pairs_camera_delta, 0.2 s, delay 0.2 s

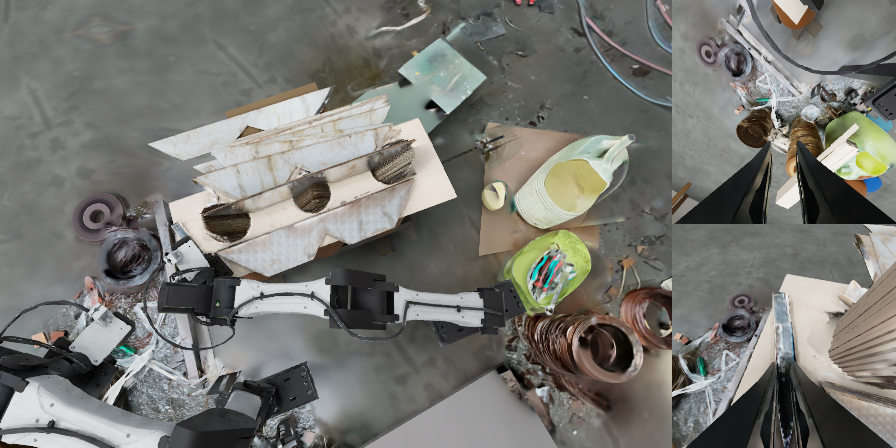R -316 81 885, -46 -41 78, 79 -59 15, 16. L -409 240 667, -13 18 97, 86 52 2, 27. Camera 892, 0 -26 -96

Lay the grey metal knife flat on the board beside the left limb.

R: position x=+2 y=+1 z=+6 rotation rx=+0.1 ry=+1.1 rz=-0.1 grip=-16 | L: position x=+0 y=+0 z=+0 rotation rx=+0.0 ry=+0.0 rz=-0.1 grip=+1
